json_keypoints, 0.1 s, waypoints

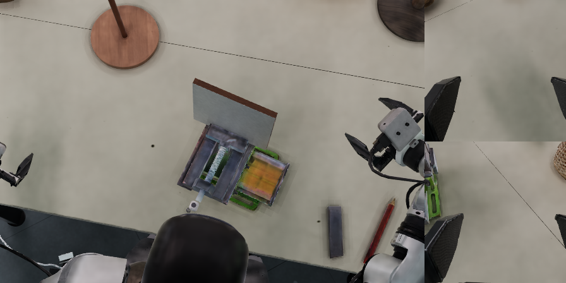R 385 -214 156, 53 72 -44, 84 -51 17, 83. L 189 400 117, 81 -4 -59, -22 -95 -23, 83. Camera 2 -30 1117, 28 7 -96, 25 -97 0
{"right": {"points": [320.9, -301.2, 209.0, 341.3, -187.9, 147.4, 427.8, -240.7, 164.8]}, "left": {"points": [92.4, 404.9, 187.8, 177.7, 351.1, 104.9, 200.6, 448.4, 129.0]}}

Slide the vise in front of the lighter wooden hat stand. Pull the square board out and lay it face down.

{"right": {"points": [315.1, -261.0, 212.6, 317.3, -141.1, 160.9, 411.0, -181.1, 174.3]}}
